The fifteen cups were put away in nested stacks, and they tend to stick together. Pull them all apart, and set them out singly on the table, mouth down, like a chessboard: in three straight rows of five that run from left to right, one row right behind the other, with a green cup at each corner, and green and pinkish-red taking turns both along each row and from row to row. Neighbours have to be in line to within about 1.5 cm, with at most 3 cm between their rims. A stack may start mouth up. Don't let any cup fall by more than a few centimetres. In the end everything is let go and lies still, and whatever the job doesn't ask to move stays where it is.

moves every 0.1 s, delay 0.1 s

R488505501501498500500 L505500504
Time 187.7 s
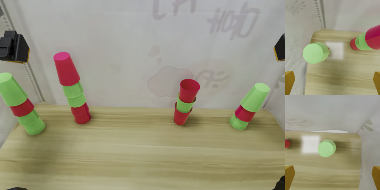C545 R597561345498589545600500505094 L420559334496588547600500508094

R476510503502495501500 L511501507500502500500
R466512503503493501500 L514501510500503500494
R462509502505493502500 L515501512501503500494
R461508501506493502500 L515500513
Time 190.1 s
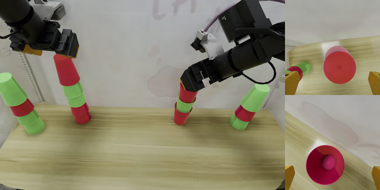C545 R540583350466579551583500556094 L445564350505590544599500488082

R491504502 L508489508505501499500
R492504502500500501500 L508489508505501499500
R494503502 L506489507504500499500
R496502501 L504490506504500499500
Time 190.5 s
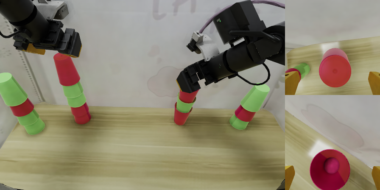C545 R538584351465579550582500557094 L446564351506589544599500487082

R497501501 L503490506504500500500
R497500501 L503490505504500500500
R498501501 L503490505504500500500
R498501501 L503491504503500499500
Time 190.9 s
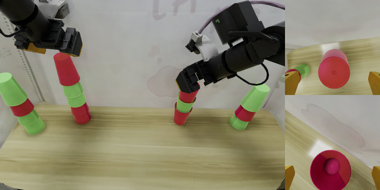C545 R537584351464579551582501557094 L447563352506589546599500487082

L502494503
L501498502
hold
hold
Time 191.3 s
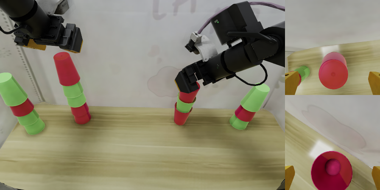C545 R537584351464579551583501556094 L447561352506588547599500487082

hold
hold
R498513499 L500513499
R497525498 L498526499
R499533496 L498537493
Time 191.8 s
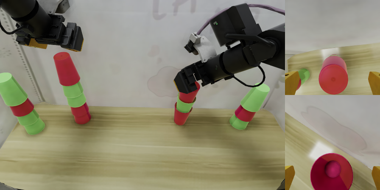C545 R536590351464578551583501556094 L447566355506587548599500487082

R501531497 L497535489
R502518498 L497519489
R502508498 L497507489
R500500500501500500477 L497501491501500500479
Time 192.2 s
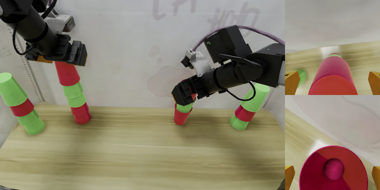C545 R537596350465579550583501556094 L447573354506588547599500487082

R500498501501500500477 L498500492501500500479
R500498500501500500490 L498501492500500500490
L498502492
L498501494
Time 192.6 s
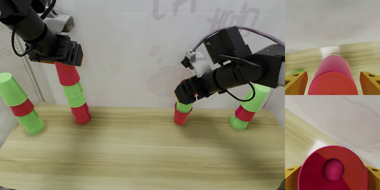C545 R537596350465579551583500556072 L447573353506588548599500487062

L498500496
R500499500500500500476 L499501498500500501475
R500499500500500500476 L499501499499500501475
R500499500500500500488 L499501500499500500489
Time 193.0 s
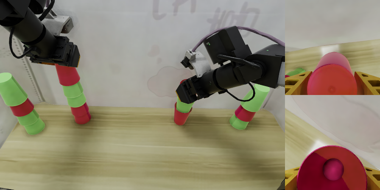C545 R537596350465579551583500556059 L447573352506588548599500487047

R500499500500500500489 L499501500500500500491
R500499500500500500489 L499500500500500500491
L500501500500500500491
R498486503502500501490 L500489502502500500490
R496473506504500503490 L500477504504500500490
R496461506504500503490 L500465505504500500490
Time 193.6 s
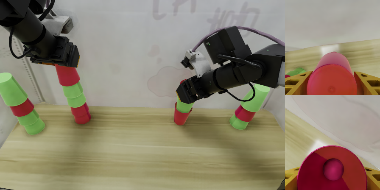C545 R537596350466579550583500556059 L447572351506588547599500487047

R495451506505500503490 L501457508505500500490
R498460503502500502490 L501468507501500500490
R500471500500500501490 L500481505498500500490
R500482500 L500491506
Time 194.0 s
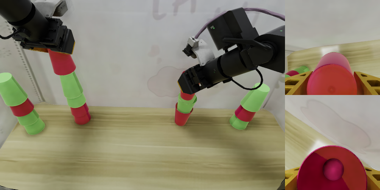C545 R537586350466580550583500556059 L447561350506588548599500487047

R499487502 L501495507
R498489503 L501496507
R498490503 L501497506
R498490503 L501497506
R498490503 L500497506
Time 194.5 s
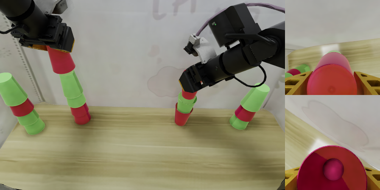C545 R537585350466580550583500556059 L447560351506588547599500487047

R498491503 L500498505
R499495502 L500498503
R500498501 L500499502
hold
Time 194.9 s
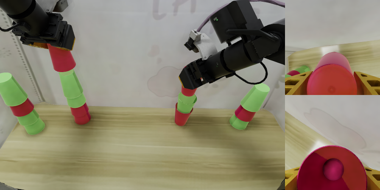C545 R536583350465578551583500556059 L447559352506588548599500487047

hold
hold
L501487498500502500490
L502475496500504500490
L508481485501507500490
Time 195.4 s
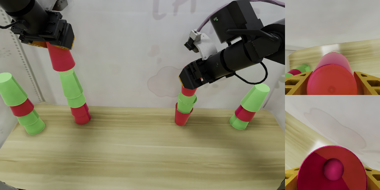C545 R536583350465578551583500556059 L447556351506589546599501486047

L513496474502509499490
L516507465500509499490
L519513460501511499490
L519519462502511499490
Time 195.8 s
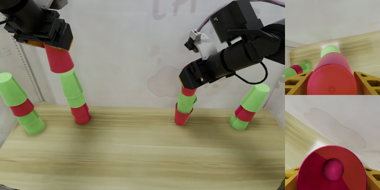C545 R536583350465578551583500556059 L450556343509588547598502479047

L517527462500511499490
L513522471499509499490
L513523471499509499490
L515525470500510499490
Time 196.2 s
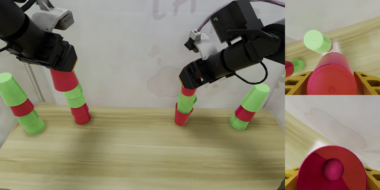C545 R536583350465578551583500556059 L455564333513588546595502468047

L517530464499512499490
L513522471500509498490
L513523471499509499490
L514526470499510499490
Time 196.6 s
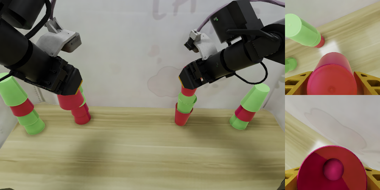C545 R536583350465578551583500556059 L459571323518588545591502459047

L515531465499511499490
L511524473499508499490
L510524473499507499490
L511528471499507499490
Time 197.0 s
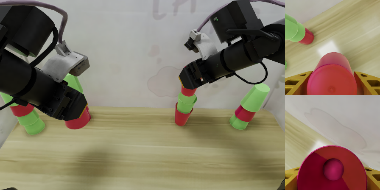C545 R536583350465578551583500556059 L463577316524587543586502449047

L512533466499508499490
L508526475499505499490
L506528478499503500490
L506534478499504501490
